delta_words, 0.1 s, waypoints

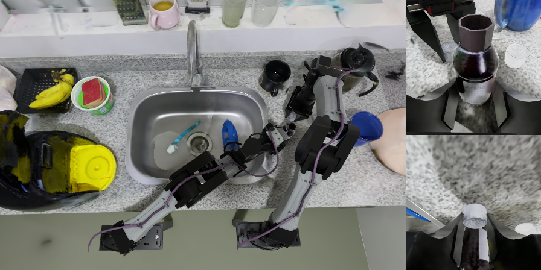R 339 815 351, 2 100 6, 89 1 -46, 32. L 301 816 278, 88 -2 48, 48 0 -88, 47. Camera 1001, -1 95 32, 100 1 0

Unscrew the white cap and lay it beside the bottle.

R right 3 down 12 near 4 tipnear 2 cw 1 close 32 L left 1 tipaway 0 close 45
